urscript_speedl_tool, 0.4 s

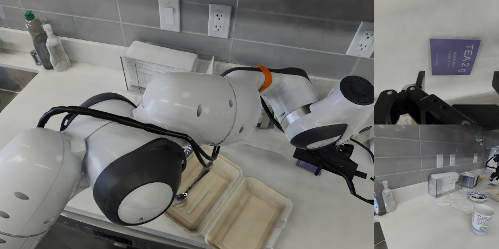R 374 684 475, 16 96 23, -86 2 50, 89. Camera 735, 0 76 65, 100 0 0

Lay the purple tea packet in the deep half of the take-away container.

speedl(in_tool([-0.001, 0.000, 0.002, 0.01, 0.00, 0.01]), a=5)
rq_move(0)
